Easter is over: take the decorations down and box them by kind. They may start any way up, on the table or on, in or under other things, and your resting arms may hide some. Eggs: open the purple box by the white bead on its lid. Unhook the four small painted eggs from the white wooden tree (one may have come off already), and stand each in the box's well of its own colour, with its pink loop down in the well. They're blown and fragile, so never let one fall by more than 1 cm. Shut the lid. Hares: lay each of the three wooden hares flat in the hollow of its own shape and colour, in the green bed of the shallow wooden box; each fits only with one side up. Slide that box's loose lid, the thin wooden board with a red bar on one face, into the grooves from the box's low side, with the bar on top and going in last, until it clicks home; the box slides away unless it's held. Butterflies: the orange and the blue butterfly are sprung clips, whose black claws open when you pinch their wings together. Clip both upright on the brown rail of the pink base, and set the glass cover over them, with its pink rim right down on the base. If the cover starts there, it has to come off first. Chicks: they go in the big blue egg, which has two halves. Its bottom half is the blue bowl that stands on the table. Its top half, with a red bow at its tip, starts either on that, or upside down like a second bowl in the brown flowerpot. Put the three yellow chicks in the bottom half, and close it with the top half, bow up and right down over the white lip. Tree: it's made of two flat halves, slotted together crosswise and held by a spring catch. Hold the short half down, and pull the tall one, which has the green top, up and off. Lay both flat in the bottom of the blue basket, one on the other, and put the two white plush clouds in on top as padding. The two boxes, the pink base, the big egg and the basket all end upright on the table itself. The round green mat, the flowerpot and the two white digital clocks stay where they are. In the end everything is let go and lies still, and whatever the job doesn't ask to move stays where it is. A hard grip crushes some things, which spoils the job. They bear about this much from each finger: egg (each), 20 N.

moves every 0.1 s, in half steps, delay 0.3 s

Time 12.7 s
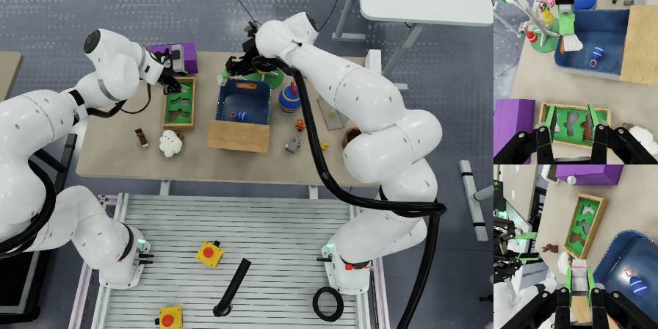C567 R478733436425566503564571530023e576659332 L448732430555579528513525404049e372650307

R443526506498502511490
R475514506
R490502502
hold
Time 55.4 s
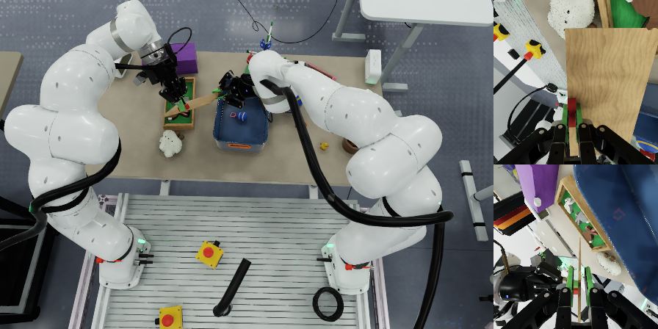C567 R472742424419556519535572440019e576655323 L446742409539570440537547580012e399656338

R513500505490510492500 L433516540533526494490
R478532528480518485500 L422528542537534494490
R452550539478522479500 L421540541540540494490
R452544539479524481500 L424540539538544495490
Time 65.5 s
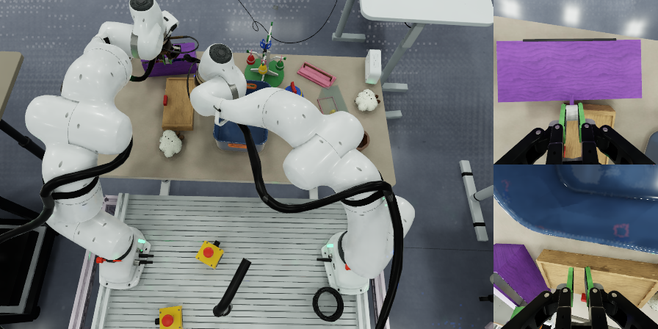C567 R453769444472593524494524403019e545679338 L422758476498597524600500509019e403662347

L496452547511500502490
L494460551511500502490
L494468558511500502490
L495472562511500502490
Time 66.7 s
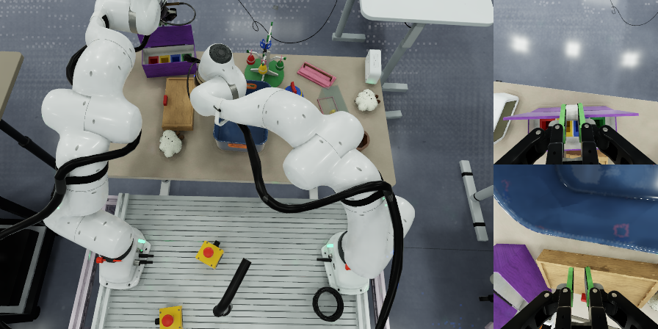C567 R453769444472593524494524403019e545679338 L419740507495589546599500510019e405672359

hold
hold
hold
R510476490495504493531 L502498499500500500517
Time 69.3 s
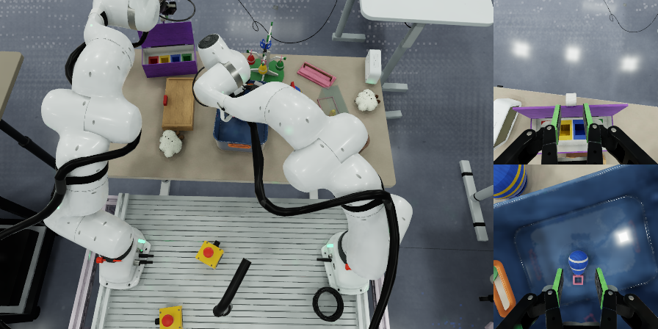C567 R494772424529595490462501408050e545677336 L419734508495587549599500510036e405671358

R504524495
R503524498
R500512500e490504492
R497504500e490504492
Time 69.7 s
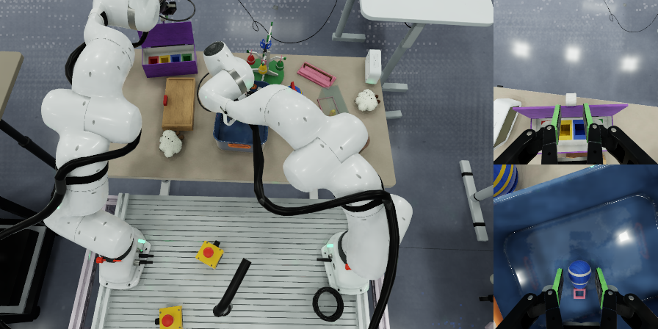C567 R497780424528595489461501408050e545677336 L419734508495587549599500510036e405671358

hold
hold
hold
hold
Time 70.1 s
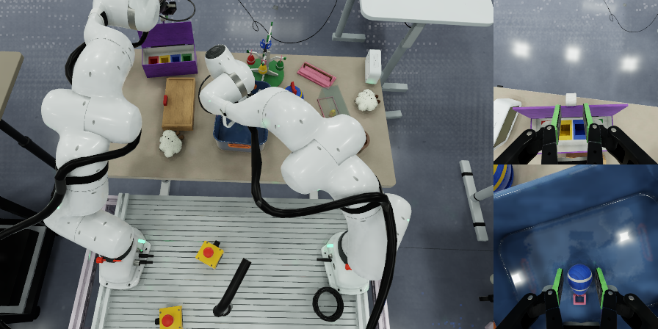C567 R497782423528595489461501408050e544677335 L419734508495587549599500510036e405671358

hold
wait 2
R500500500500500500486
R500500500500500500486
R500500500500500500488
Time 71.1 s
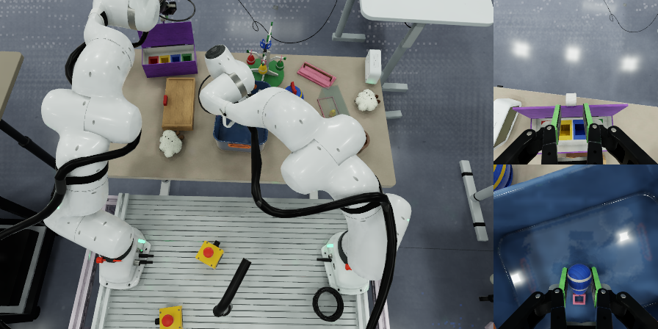C567 R497782423528595489461501408036e544677335 L419734508495587549599500510036e405671358

hold
R500478500 L511492478493510493515
R500456500500498500500 L524482454485520489515
R500438500500478507500 L540480425475534481512
R500438503501462512500 L548486412469542477500
R496444505502450516500 L557498414469546470500
R490444507503444518500 L553498419473546468500
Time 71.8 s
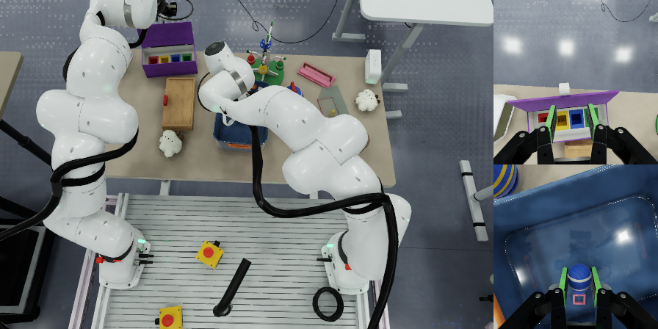C567 R497776424527596490464500407036e545675334 L423732502504591542600496500049e403669356

R485446510507442517500 L554498420473546465500
R485452510508442514500 L554496420475546464500
R482458510508442511500 L554498423478546462500
R482460515510442510500 L555502422480544461500
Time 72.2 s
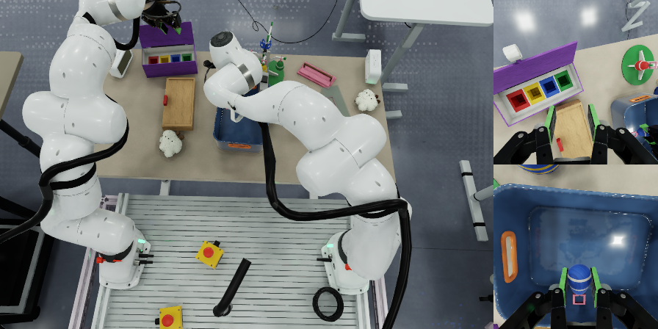C567 R494763425517599500502500400036e552668330 L434731483533593515592473471051e397666355

R482460515512440511500 L557504421482540461500
R480464514513440508500 L560502421484538460500
R479468515516442506500 L551506440488528469500
R475468517518442505500 L539512458491520477500
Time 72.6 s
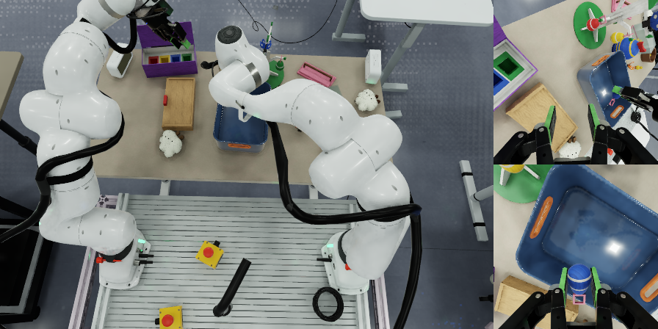C567 R489754429505599512545508411036e558663327 L445732466557581485567444452051e393669358

R474470516520442503500 L521506481498510487500
R475470517518444502500 L507498493501502494500
R474472518522444499500 L498494501
R472474520523444498500 L502496499
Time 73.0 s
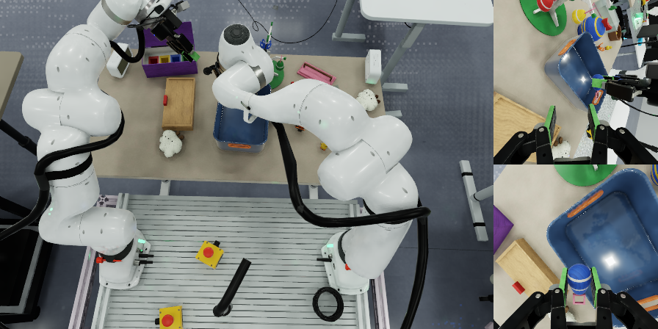C567 R484746432493597524579520441036e561660325 L455734454567567467545429446051e392671361

R472478522526446499500 L503500500
R470478523527446496500
R468482525528446495500
R465486527530448494500
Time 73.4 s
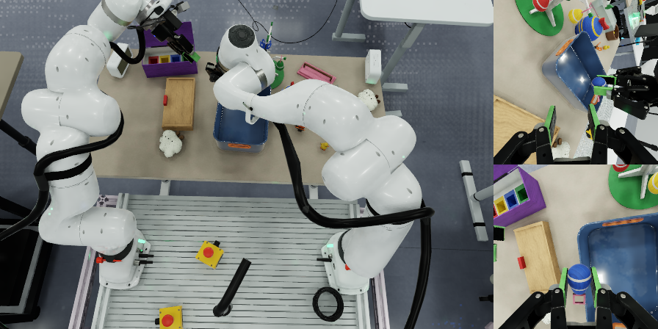C567 R478740437481592534595526483036e563659325 L455734454568566467544428446051e392671361

R463496534531450493500
R461502535533450491500
R459512536535454490500
R463520538534458489500
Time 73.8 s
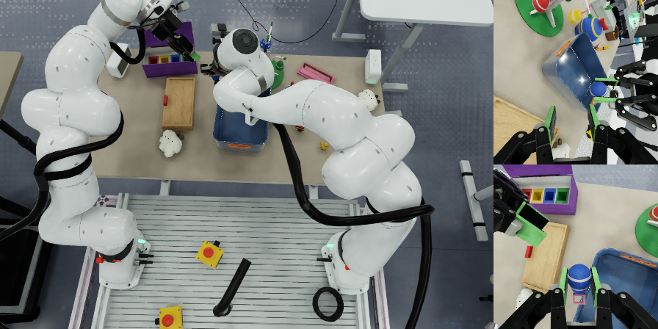C567 R471736442470585544594519528036e563660326 L455734454568566468544428446051e392671361

R470526533528466490500
R476524529520474493500
R490512514510488498500
R495502503
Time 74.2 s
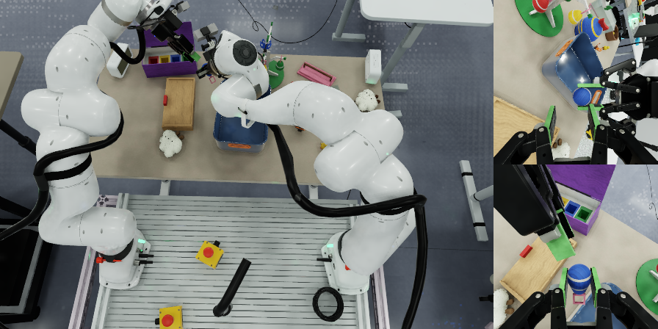C567 R463740450460576552580501560036e560664331 L455733454568566468544428446051e392671361

R499496498
hold
hold
hold
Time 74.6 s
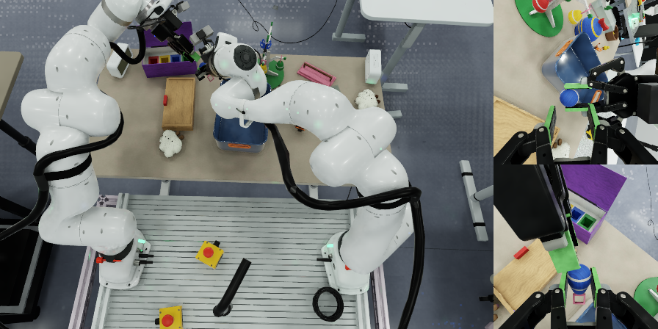C567 R460742452457573554575496566036e559667335 L455733454568566468544428446051e392671361

L509514496498502501500
L520526493497502502500
L526532492
L523528494500502503500
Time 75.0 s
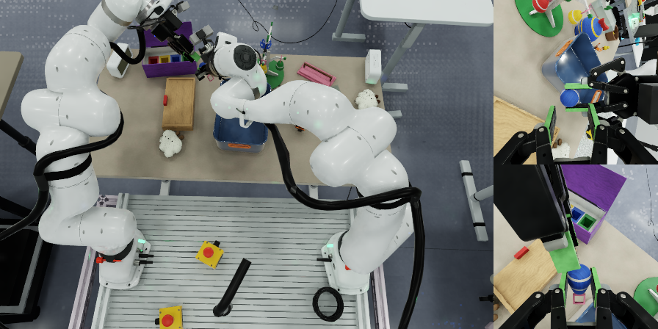C567 R461742452457573554575496566036e559667335 L455734454568566467544428446051e392671361

L517518493
L514516492
L513516494
L511514495
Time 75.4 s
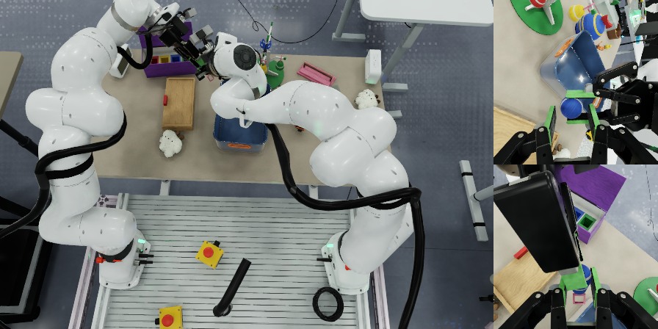C567 R461742452457573554575496566036e559667335 L460739452567566466543428446051e394672362

L506506498
hold
hold
hold
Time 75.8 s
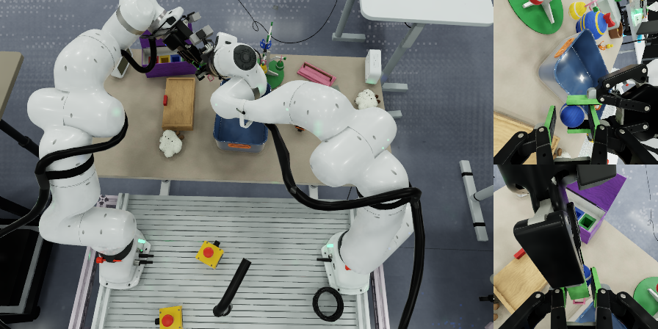C567 R461742452457573554575496566036e559667335 L462742451566566465544428446051e395672361

L500500500498500501485
L500500500498500501485
L500500500500500500489
hold
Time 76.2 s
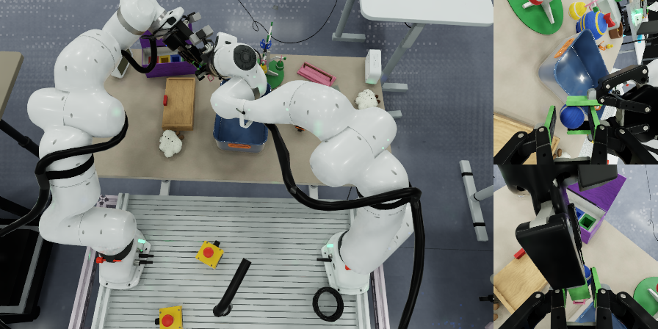C567 R461742452457573554575496566036e559667335 L463742451566566465544428446049e395672361

hold
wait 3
R500500500500500500515
R500500500500500500515
R499500498500500500512
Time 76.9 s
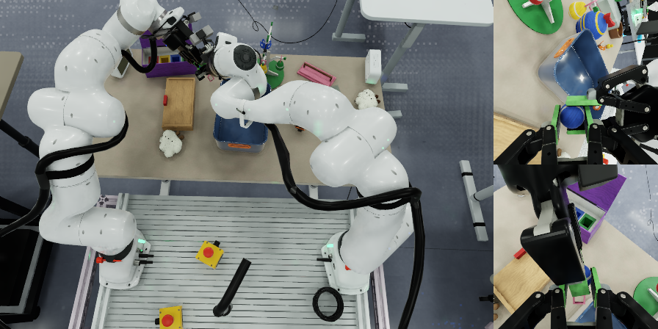C567 R461742452457573554575496566036e559667335 L463742451566566465544428446036e395672361

hold
R511482488
R523464474
R531452464 L483492514503496508500
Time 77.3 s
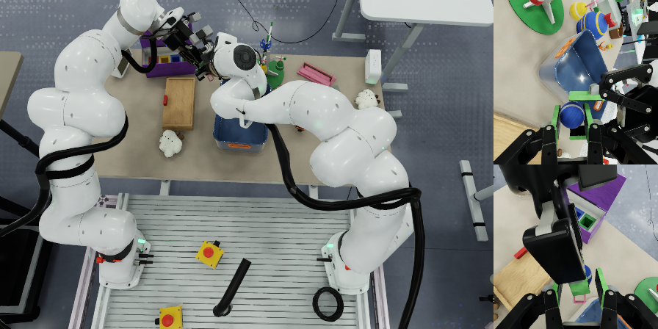C567 R460742452457573554575496566051e559666334 L463742451566566466544428446036e395672361

R530456462 L466488529506494513500
R546484478502514499500 L446488552513488522500
R565506491503528498500 L440496564517486527500
R567524502505534497500 L435506575520482532500
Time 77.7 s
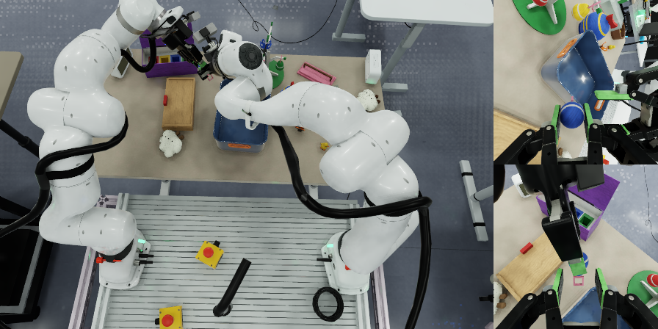C567 R465734447457573554575495566050e563661329 L460741453565569468547430446036e395671361

R555524505504532499500 L435508575521480534500
R550522509506532501500 L434518576525478536500
R550522509507530500500 L435520575525478536500
R549522507510530500500 L439534570526478533500
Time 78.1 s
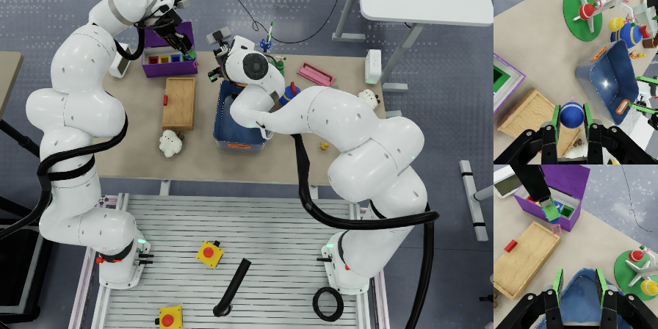C567 R477735446469572562586494550050e566657323 L447741467552584485566449444036e395671360

R549522510510532500500 L441546569526478533500
R550526512511534502500 L452564553522480528500
R549528514511534502500 L467570540520484525500
R555530515514536502500 L482564523514488517500
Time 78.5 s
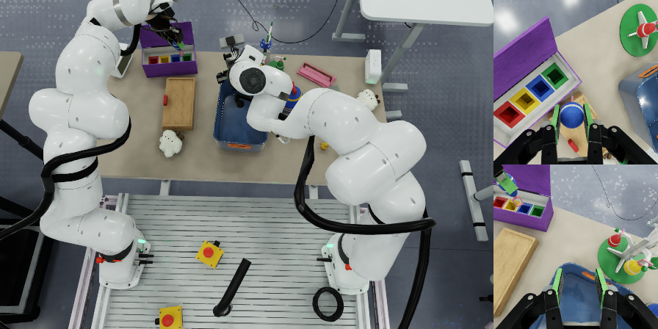C567 R488740448484569571596493528050e565657320 L433746483530595509584478450036e398670359

R560532519517538503500 L491552511511492512500
R564538521520540503500 L495524503506496505500
R569542525521540505500 L497506502
R554536528517530503500 L498496501
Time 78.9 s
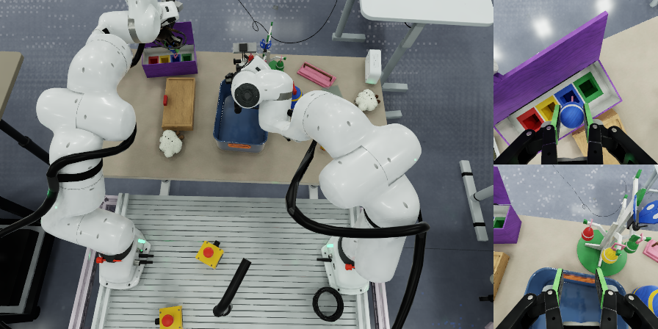C567 R501746451503562578600493501050e561658319 L427759490513596523591497458036e401671359

R540530528514522502500
R515514518508510501500
R500504507
R494496499
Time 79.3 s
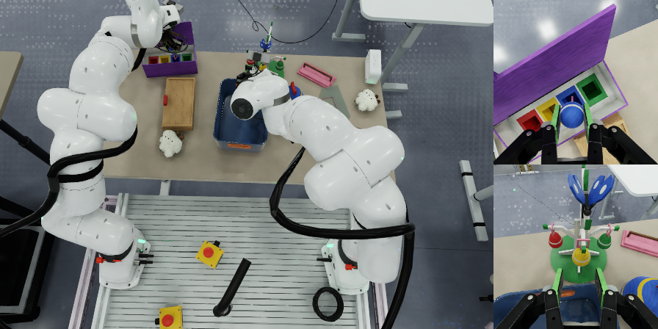C567 R514754456522553582597498475050e554662319 L427761490512596525591500459036e402671359

hold
hold
hold
hold
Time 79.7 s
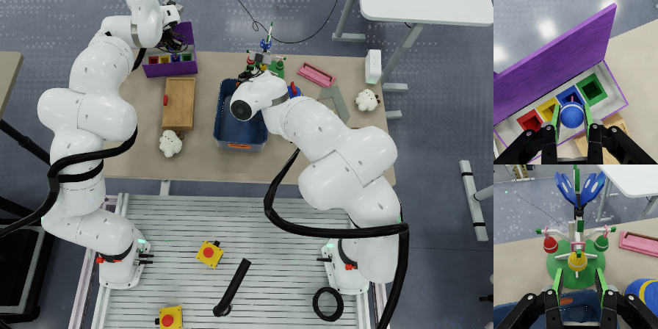C567 R515755457524550583596499472050e552663320 L427761490512596525591500459036e402671359

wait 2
L499512498497500502500
L499526496495498503500
L500532497
L500530500500500503500
L497528500
L497530500
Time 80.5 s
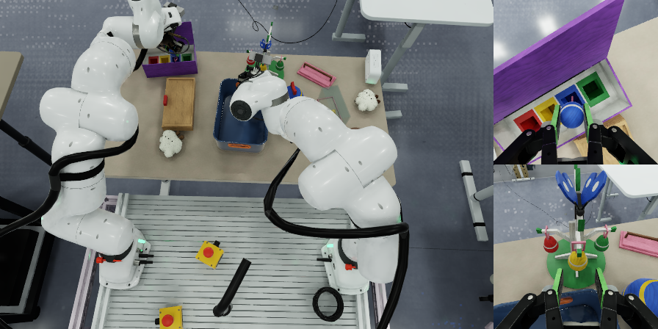C567 R515755457524550583596499472050e552663320 L427764490510597523592500460036e403672360

L500530500
L500528500
L502516499
L500504500
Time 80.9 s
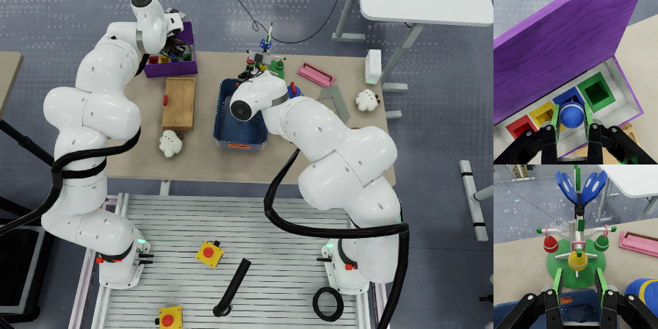C567 R515755457524551583596499472050e552663320 L427771490509597523592501460036e403674362

hold
hold
hold
hold
